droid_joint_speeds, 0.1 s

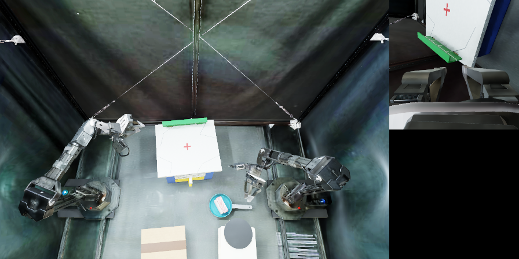R joints -50 -7 57 -121 -86 111, -21 -242 142, -83 41 -39, -45 -6 89, 37. L joints 70 -27 31 136 -59 -25, 260 242 279, 24 -73 -64, -22 60 -77, 23. Camera -223 18 1238, 45 -2 -90, 0 -100 2

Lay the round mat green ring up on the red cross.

[0.20, 0.41, 0.22, 0.37, -0.01, 0.02, 0.42, -0.14, 0.06, -0.34, 0.47, -0.32, -0.45, 0.61]
